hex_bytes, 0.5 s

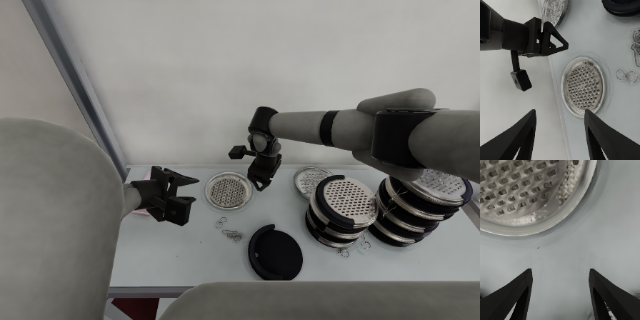R 83 564 467, 2 100 2, 46 -3 89, 50. L -101 442 340, 71 50 50, -18 81 -56, 43. Base. Camera 618, 2 71 71, 100 -2 0

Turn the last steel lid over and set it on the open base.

6188C779F7CB7F2C3CA8C8005F989D7DD823BD3835800800800
